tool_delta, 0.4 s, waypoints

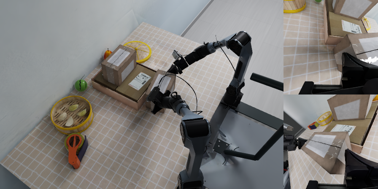R 152 1027 956, -82 50 -29, -8 40 91, 0. L 70 1035 764, -42 70 58, 59 -28 76, 0. Camera 1140, 0 79 62, 100 0 0

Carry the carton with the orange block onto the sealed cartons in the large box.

R528439469510497497500 L535556445482503506500
